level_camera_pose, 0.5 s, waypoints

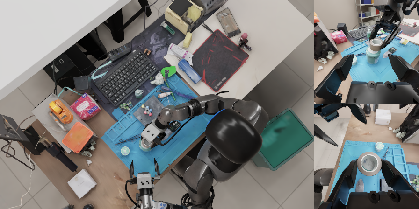R -33 1094 79, -48 65 -59, -76 4 65, 49. L -48 1073 -1, -10 32 94, 99 1 10, 81. Camera 1201, 0 98 21, 100 0 0
R492774270452565441424504565049 L488768250490532594599501510081

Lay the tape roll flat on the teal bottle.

R490773268452564441423501564007 L488768250490532594599501510082
